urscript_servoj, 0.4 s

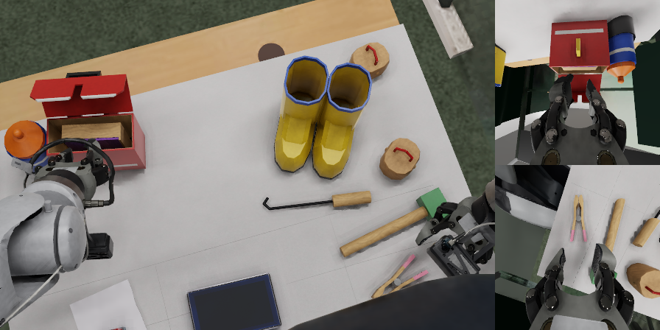R joints -20 -15 -15 -97 -94 -49 -24, 238 -283 56, -21 53 -82, 93 37 0, 52. L joints -13 -45 39 -103 154 -34 4, 507 202 165, 60 -15 -79, 23 97 -1, 22. Camera 193 38 1048, 26 -7 -96, -28 -96 0
servoj([-0.3428, -0.2609, -0.2691, -1.6858, -1.6328, -0.8568, -0.4150]) # right
rq_move(145) # right
servoj([-0.2328, -0.7895, 0.6875, -1.7936, 2.6869, -0.5847, 0.0780]) # left
rq_move(208) # left

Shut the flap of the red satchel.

servoj([-0.1891, -0.6627, 0.5646, -1.7437, 2.4203, -0.5820, 0.0731]) # left
rq_move(218) # left
